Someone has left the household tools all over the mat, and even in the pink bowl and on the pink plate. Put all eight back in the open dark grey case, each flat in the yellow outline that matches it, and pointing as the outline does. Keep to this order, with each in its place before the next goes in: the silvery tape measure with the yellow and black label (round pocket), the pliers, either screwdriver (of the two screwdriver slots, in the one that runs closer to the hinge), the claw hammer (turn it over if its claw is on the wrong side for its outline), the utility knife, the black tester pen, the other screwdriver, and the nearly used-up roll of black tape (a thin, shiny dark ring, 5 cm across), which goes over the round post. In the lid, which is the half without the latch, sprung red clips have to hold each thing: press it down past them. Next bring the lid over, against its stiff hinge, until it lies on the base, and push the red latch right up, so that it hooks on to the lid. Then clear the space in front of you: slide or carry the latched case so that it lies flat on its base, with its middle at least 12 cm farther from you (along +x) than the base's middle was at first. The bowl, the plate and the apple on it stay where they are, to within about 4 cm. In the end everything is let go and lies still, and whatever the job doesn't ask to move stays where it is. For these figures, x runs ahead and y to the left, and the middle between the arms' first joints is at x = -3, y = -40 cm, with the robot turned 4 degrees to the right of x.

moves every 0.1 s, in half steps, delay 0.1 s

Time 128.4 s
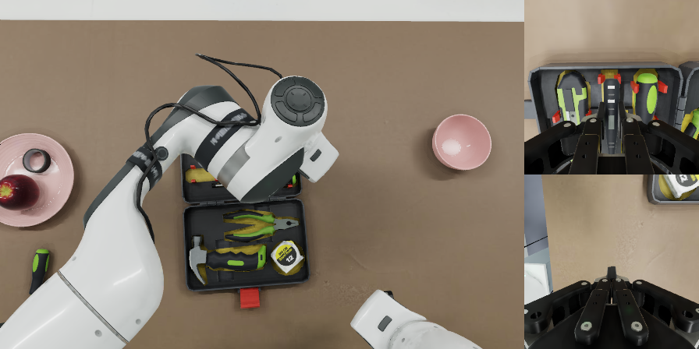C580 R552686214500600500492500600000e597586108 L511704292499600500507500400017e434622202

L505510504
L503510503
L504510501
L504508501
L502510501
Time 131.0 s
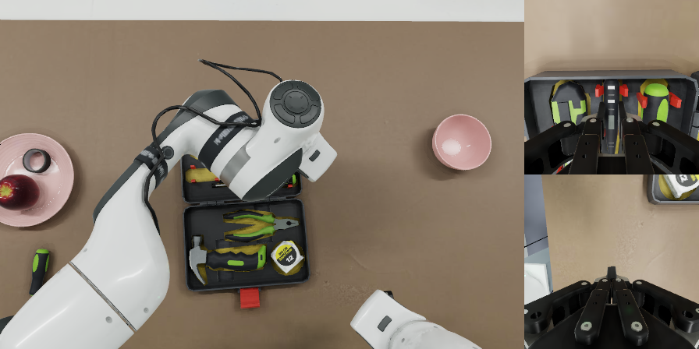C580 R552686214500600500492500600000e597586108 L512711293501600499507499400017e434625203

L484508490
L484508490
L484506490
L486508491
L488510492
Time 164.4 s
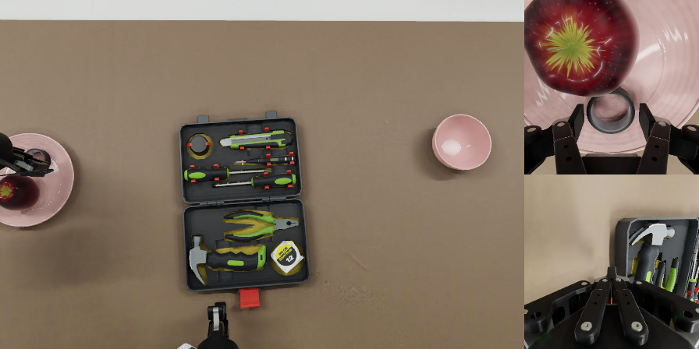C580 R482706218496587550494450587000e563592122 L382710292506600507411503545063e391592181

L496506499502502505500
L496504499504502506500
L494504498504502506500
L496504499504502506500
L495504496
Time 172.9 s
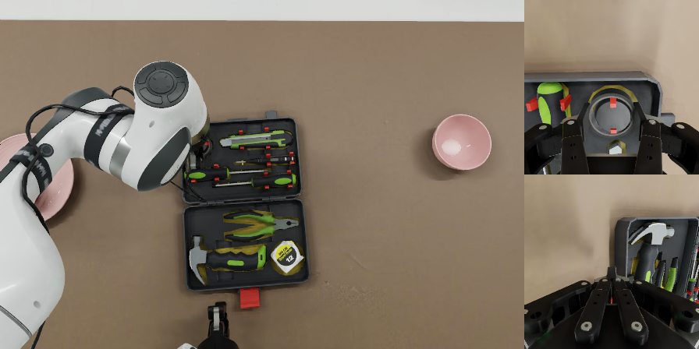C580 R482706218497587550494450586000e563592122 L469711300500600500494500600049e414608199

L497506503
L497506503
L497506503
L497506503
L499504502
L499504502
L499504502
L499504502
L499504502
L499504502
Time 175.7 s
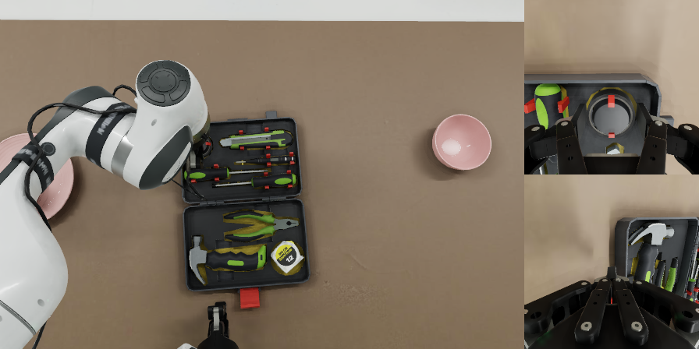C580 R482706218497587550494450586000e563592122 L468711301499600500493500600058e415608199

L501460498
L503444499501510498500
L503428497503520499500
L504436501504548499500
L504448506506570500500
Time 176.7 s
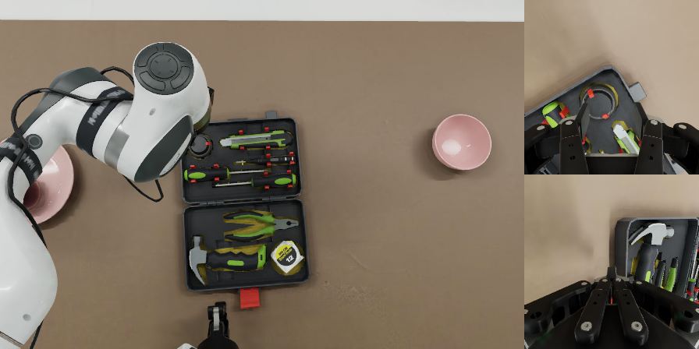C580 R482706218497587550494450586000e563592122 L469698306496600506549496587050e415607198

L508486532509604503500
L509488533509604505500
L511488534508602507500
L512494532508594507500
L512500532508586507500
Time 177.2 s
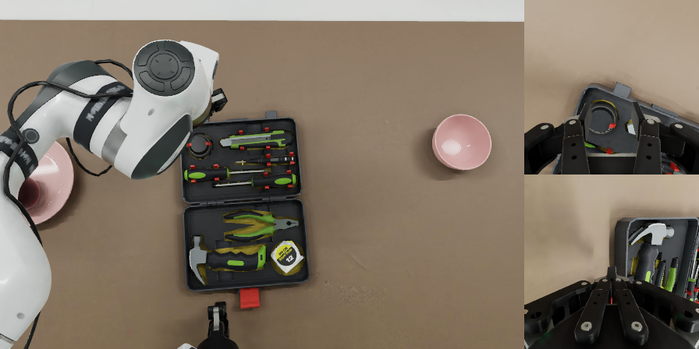C580 R482706218497587550494450586000e563592122 L469695311496599514594499534047e413608199

L511524527505562504500
L509544522504540499500
L508552518503524497500
L509550516502516494500
L507532511502512494500
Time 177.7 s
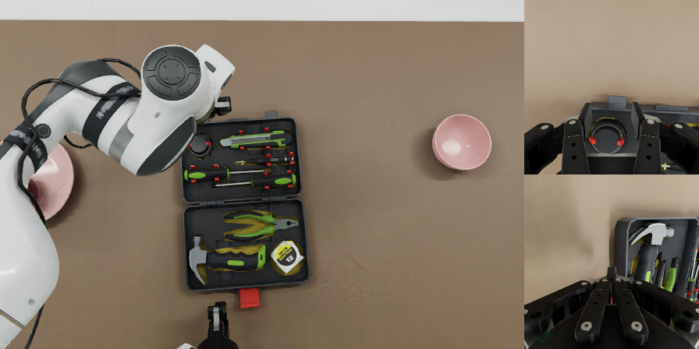C580 R482706218497587550494450586000e563592122 L469702315496599516599503511047e413611202

L504512508502510494500
L502498505501508496500
L502490505501508496500
L502490505501508496500
L503492503501508496500
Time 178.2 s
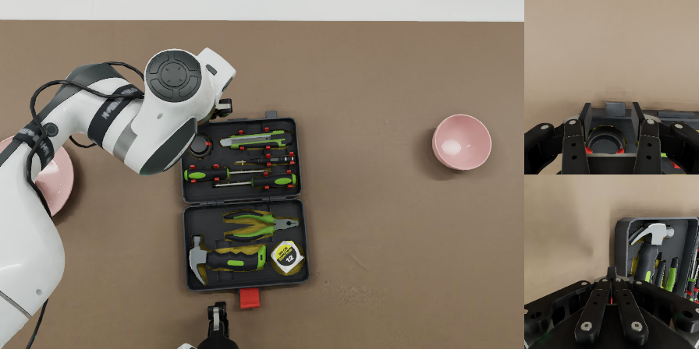C580 R482706218497587550494450586000e563592122 L469704315496599516599502510047e413613203

L504494501501506496500
L504496499
hold
L501502496
L500504494
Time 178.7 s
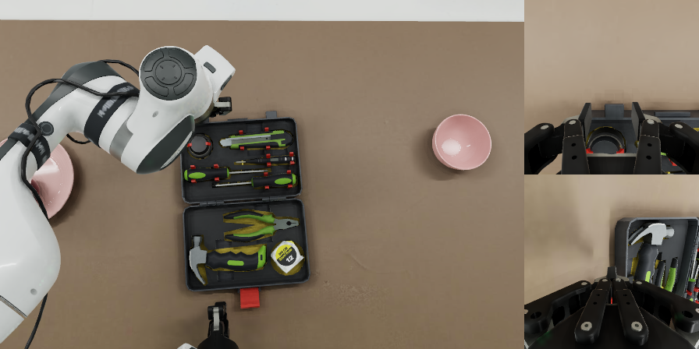C580 R482706218497587550494450586000e563592122 L470703316498599517600501508047e412613203

L500504494
L499504496
hold
hold
L498496499
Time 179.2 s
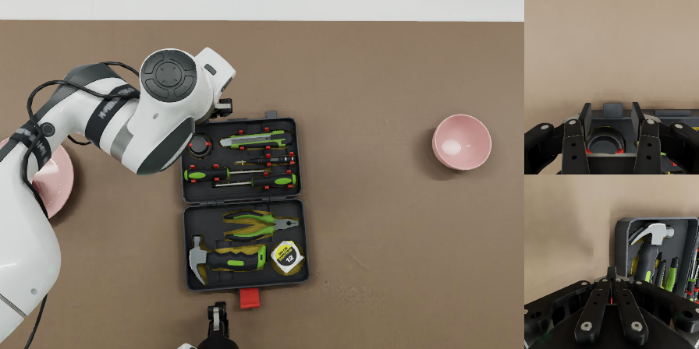C580 R482706218497587550494450586000e562592122 L470704316499599517600500507047e412613204

L498496499
R500508506 L497508501
R500514513 L497522503
R501520520 L499530504
R499524525 L498534506
R496524528 L499534510
R492524529501498503500 L498534512
R490518522 L496526511
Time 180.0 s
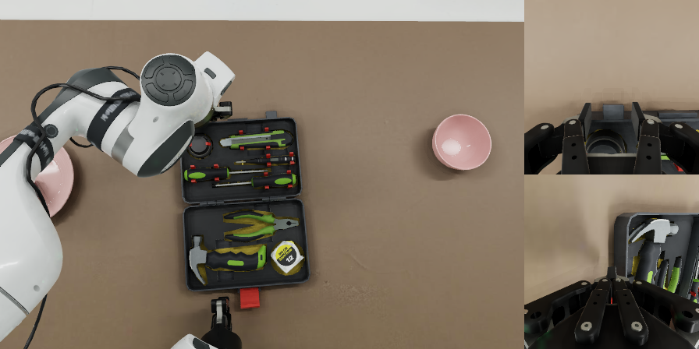C580 R484709221498587549494451587000e561593124 L470707316499599517600499507047e412613204

R491512514 L497522508
R488506509 L499516508
R488502504 L500512506
R488502504 L500512506
R488502504 L500510506
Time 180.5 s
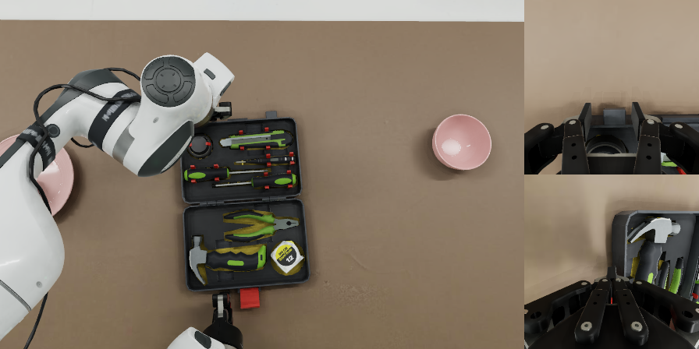C580 R484710222497587549494451587000e559594125 L470710316499599517600500507047e412614205

R492502506 L500508506
R494500504 L502504505
R497500503 L505500504
L505496504
L503496503
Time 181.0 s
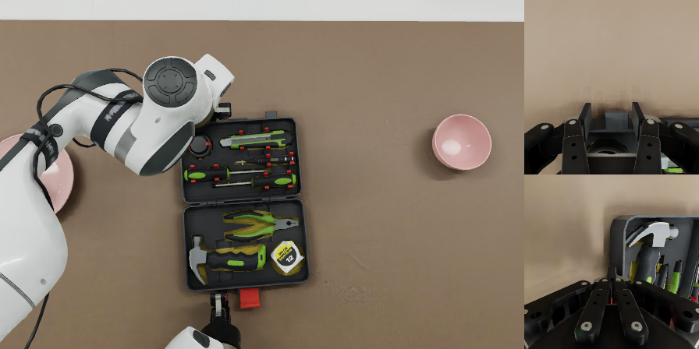C580 R482711223496587550494450587000e558594125 L470711316499599517600500507047e412615205

L501496504
L497498503
hold
hold
hold
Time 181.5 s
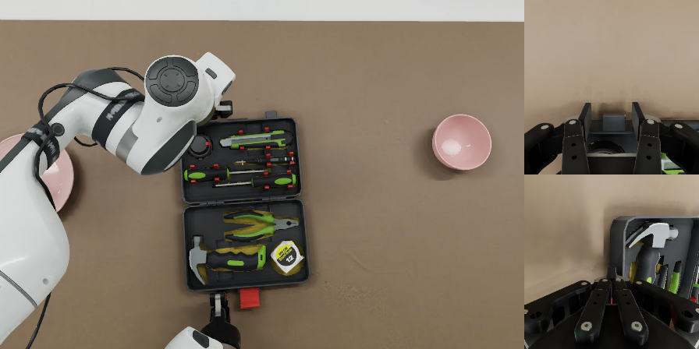C580 R482711223496587550494450587000e558594125 L470711317498598517600500508047e413615205

hold
hold
hold
hold
L501498498500500500460
L501498498500500500460
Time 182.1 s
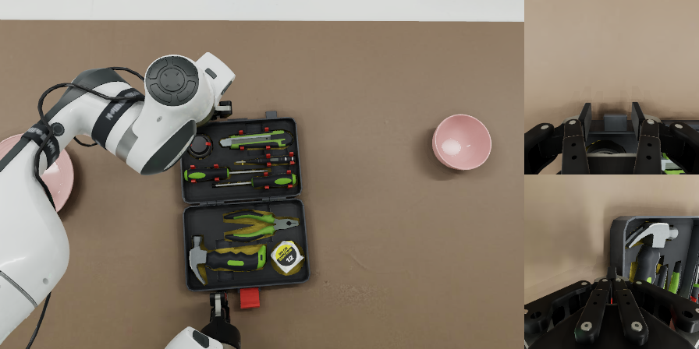C580 R482711223496587550494450587000e558594125 L470711317498599517600500508046e413616205

L501498498500500500460
L501498498500500500470
L499500497500500500475
L499500497500500500475
L499500497500500500475
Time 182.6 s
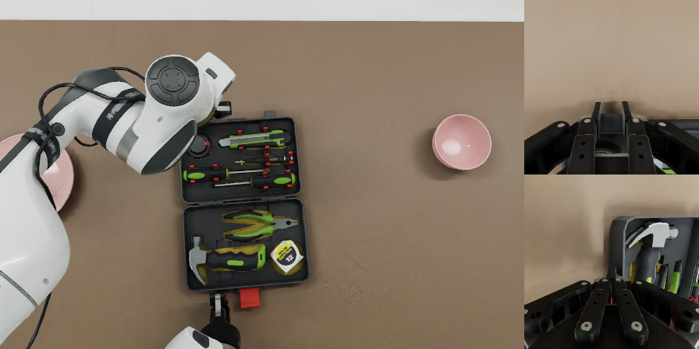C580 R482711223496587550494450587000e558594125 L470711317498598517600500508025e413615205

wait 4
L499480497
L499460496
L501438492
L500414489
L502396484
L502386477
L503386469497500497490
L505390463
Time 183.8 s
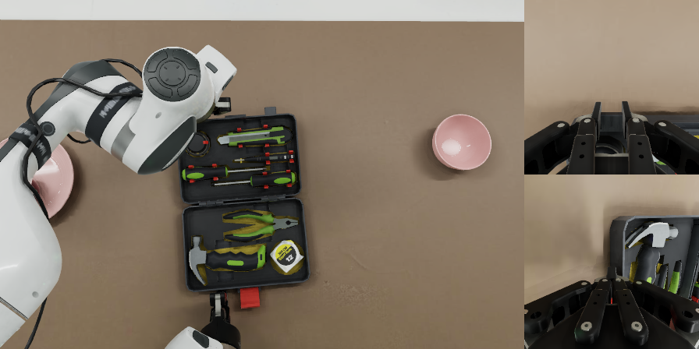C580 R482711223496587550494450587000e558594125 L470701316496598518600503508025e413612203

L505396455496500494490
L507402451496502494490
L508406443496502492490
L507408439496502492490
L508412431496504492490
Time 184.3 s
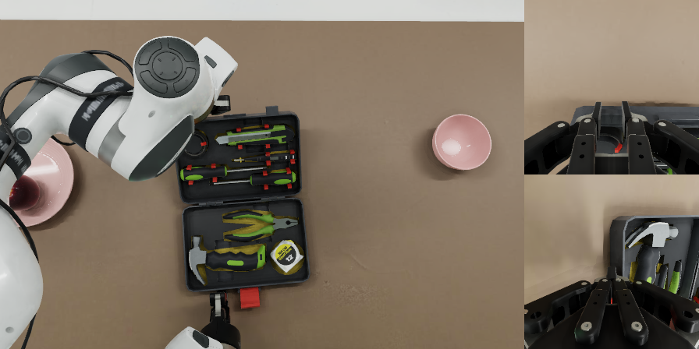C580 R482711223496587550494450587000e558594125 L470686311495598517600504509025e413605197

L508414424496504492490
L508420418496504492490
L508424412494504494490
L508430405494504494490
L510436402494504494490
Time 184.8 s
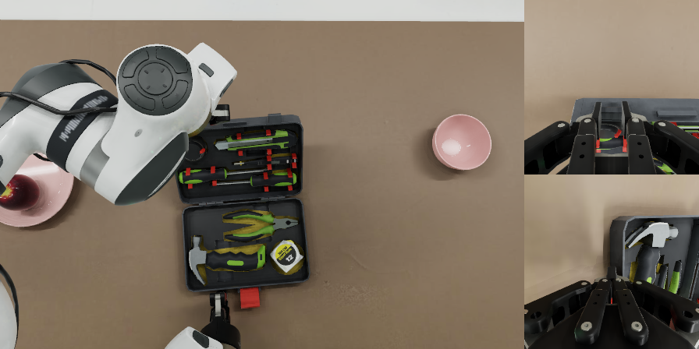C580 R482711223496587550494450587000e558594125 L471673301496598518600503509025e411597187

L509444397494504494490
L509450393494504494490
L510458389494504494490
L509464386493504495490
L509472384493504495490
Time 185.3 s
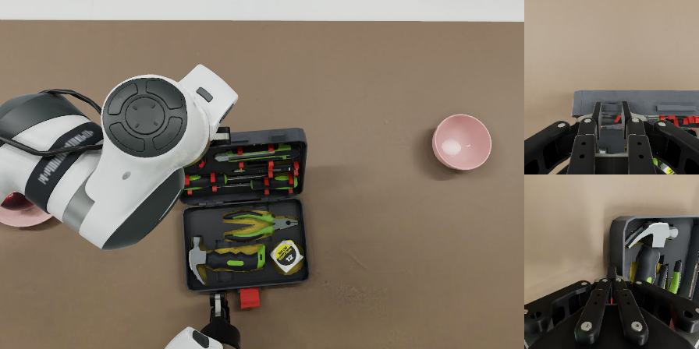C580 R482711223496587550494450587000e558594125 L472666290496598518600502509025e410590177

L510480383493504495490
L510488383491504495490
L509496380492502493490
L508504382492502493490
L508512382494504494490
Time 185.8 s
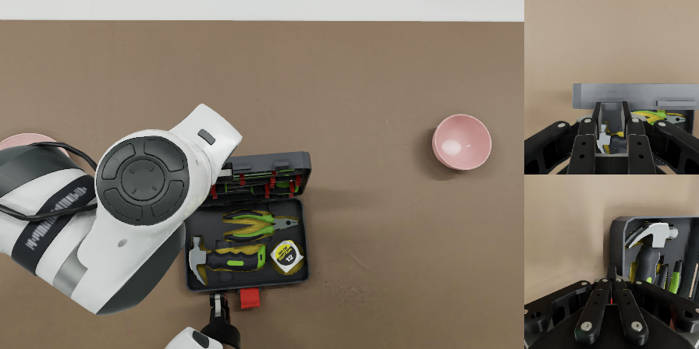C580 R482711223496587550494450587000e558594125 L473661273496598517600503509025e410584162

L509520384494504494490
L509528386493504495490
R501484492 L508536388493504495490
R502468482 L507542390491504495490
R510452467 L507550392492504493490
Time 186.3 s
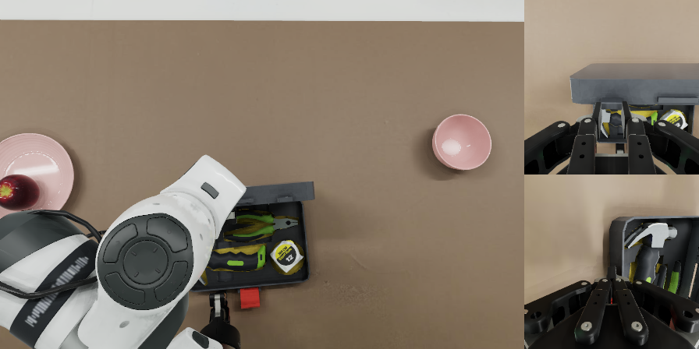C580 R482710223496587550494450586000e559594124 L475661260496598517600503509025e411582150

R517444453501500498500 L508558395492504493490
R540458436506498500500 L507564396492504493490
R560474426511498500500 L506570400494504494490
R585492422520500499500 L506576406494504494490
R598500422526502499500 L506582413494502494490
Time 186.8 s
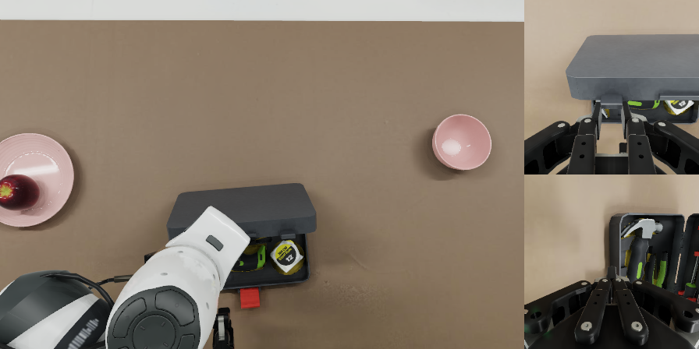C580 R487700213494585552493448585000e571591113 L476667244496599516600503508025e411581137

R603496433534502499500 L505586419494502494490
R605486444540504500500 L505590427494500494490
R591480465540504501500 L504592436494500494490
R576476478537504503500 L503594444496500492490
R552476497529504502500 L502594452496500492490
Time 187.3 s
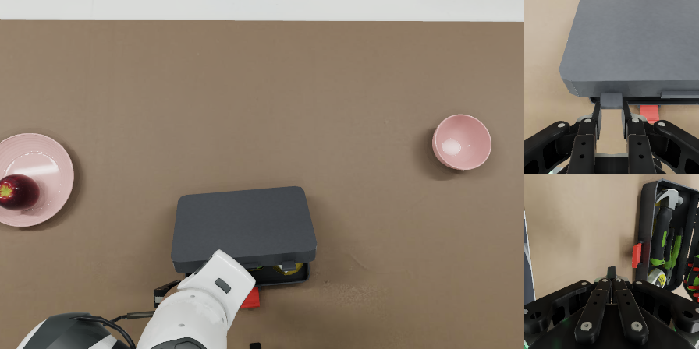C580 R502701199494578562493438578000e584594098 L477679231495599514600504507025e410581130

R533482508521504501500 L502592458497498490490
R521486514515504501500 L504588465499498491490
R515492512508504501500 L504586470499498491490
R514496509506504500500 L504580476499498491490
R512498508506504500500 L504574482497498490490
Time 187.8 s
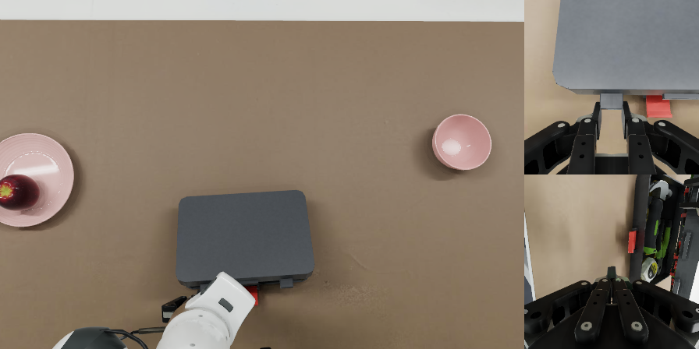C580 R505699199494574567493433574000e589598090 L477692224495599514600504507025e411582129

R513498507506502500500 L505568487494498492490
R509498505506502500500 L506564489494498492490
R505498504 L505560491496500494490
L506560496496500494490
L505556498
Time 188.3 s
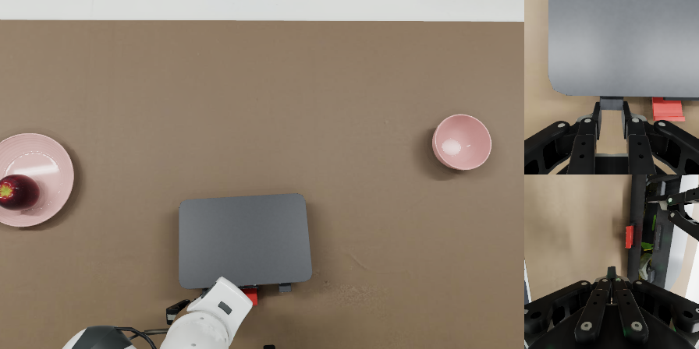C580 R506699200495573568495431573000e589599089 L477702222497599513600502507025e412581132

L504554499
L504542499
L504530501
L506518502
L505512504
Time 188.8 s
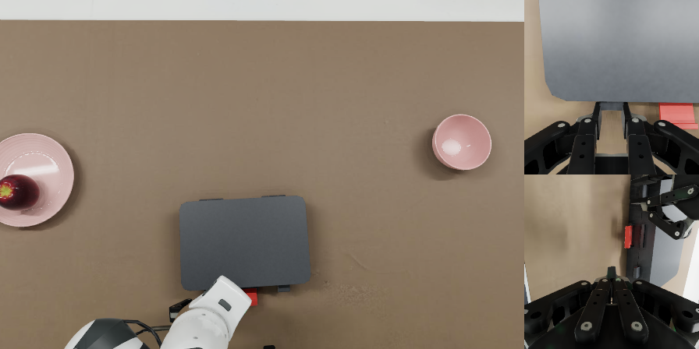C580 R506698200495572569495430572000e589600088 L477708221498599512600501507025e412581137

L505512504
L505512504
L505512504
L505512504
L505512504
L505512504
L505512504
L505512504
L505512504
L504508501501500498514
L502504501501500498514
L500500500501500498524
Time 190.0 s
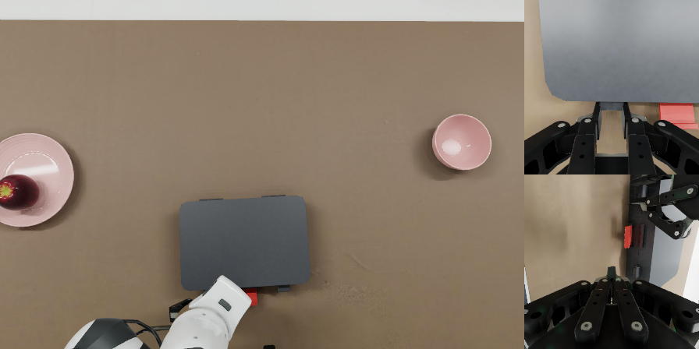C580 R506698200495572569495430572000e589600088 L477708221498599512600501507028e412581137

L498498499501500498517
L498496499501500498510
hold
L499480497
L499462496
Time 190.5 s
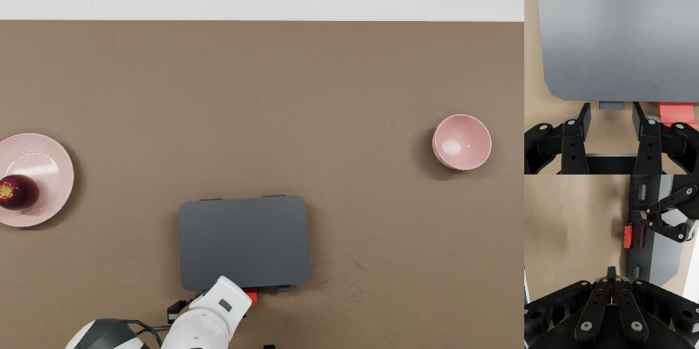C580 R506698200495572569495430572000e589600088 L477708221498599512600501507049e412581137

L500432494
L503404492
L514404520498502495500
L524416545494504494500
R486508514 L539446580488504492509
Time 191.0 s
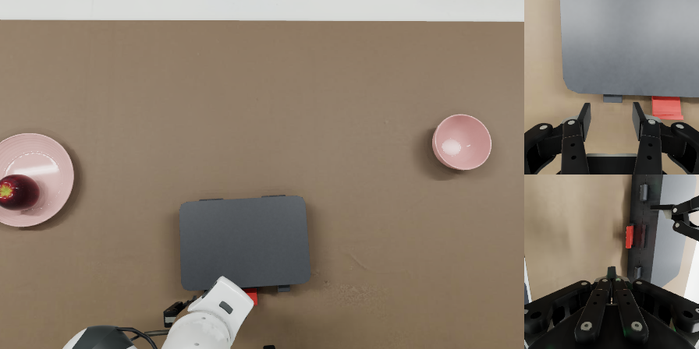C580 R506699200495572569495431572000e588600089 L477698222495599513600503509049e412581133

R473516529 L548474609484506492509
R459526545 L555494632479506493511
R449534554500504500500 L561508645477506494500
R448534551 L559520633477506492500
R450530546 L556526618479504493500
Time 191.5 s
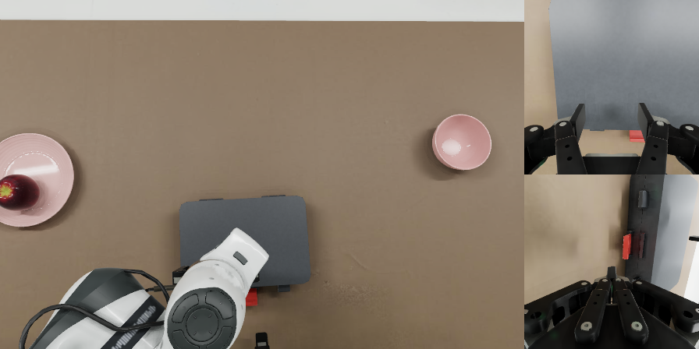C580 R502703206495572569494430572000e579600092 L483690240497600508600503507060e413582149

R463518527 L541540581485502495500
R477508511 L531548549489500496500
R488502498 L522544523495500496500
R494500494 L514536509
R496500492 L513526507
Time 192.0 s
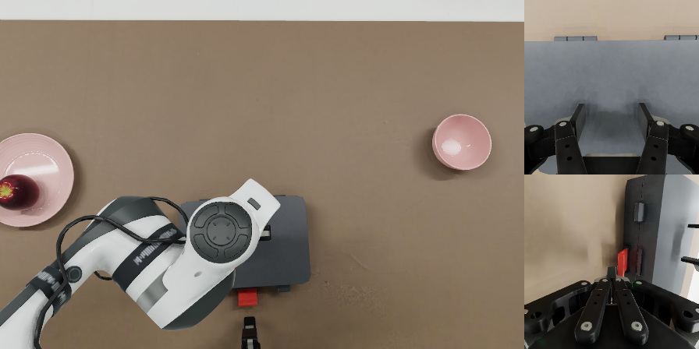C580 R497706211495572569495431572000e569601097 L488699252499600499600501505060e413588171

R496500492 L513522507
R498498495 L511520506
R499498496 L509520505
L509520505
L509520503
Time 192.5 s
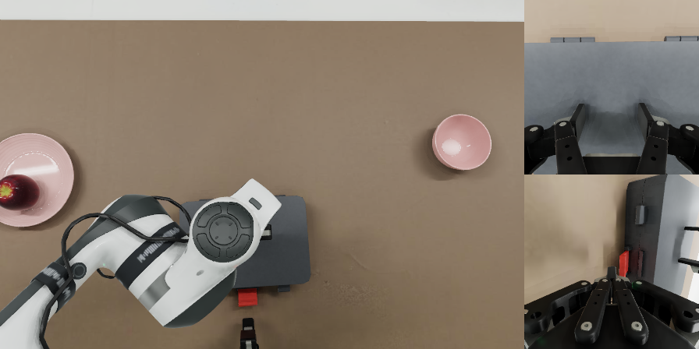C580 R496706211495572569495431572000e569601097 L488700252498600500600502505060e413588172

L509520505
R504498501 L509520505
R504498501 L508520503
R503498503 L504520499
R501496503 L503520499
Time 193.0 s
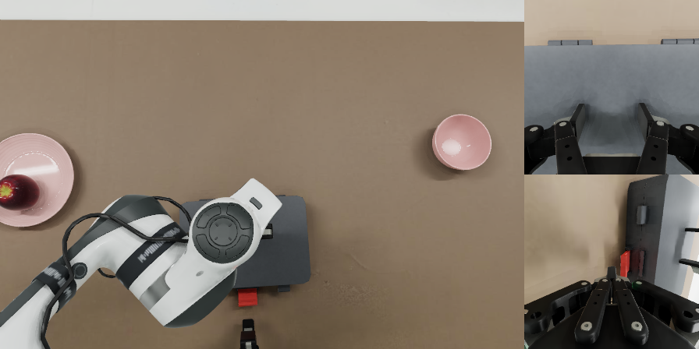C580 R496706210495572569495431572000e569601097 L489700253499600501600501505060e413588172

R501496503 L503520499
R499496502 L503520499
R499496502 L503520499
L503520499
L503520499
L503520499
L503520499
L503520499
R500510511 L503520499
R499520521 L503520499
R498528529 L503520499
R496532535 L503520499
R494530536 L503520499
R490528533 L503520499
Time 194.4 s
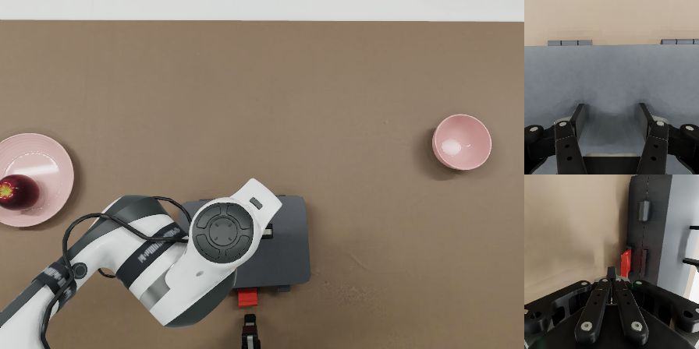C580 R497709213496573569495431572000e566601098 L489700253499600501600501505060e413588172

R490512528 L503520499
R489500526 L503520499
R489488526 L503520499
R489484526 L503520499
R491480531 L503520499
